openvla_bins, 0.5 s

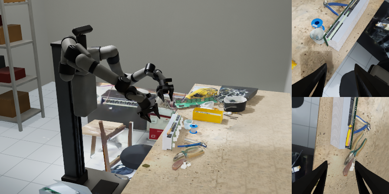R 44 111 1614, 49 76 43, 87 -40 -29, 49. L 135 19 1962, 19 87 -45, -97 8 -24, 49. Camera 833, 0 -94 -34

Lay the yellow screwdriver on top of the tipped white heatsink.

127 127 127 126 129 127 142 128 128 128 128 128 128 142
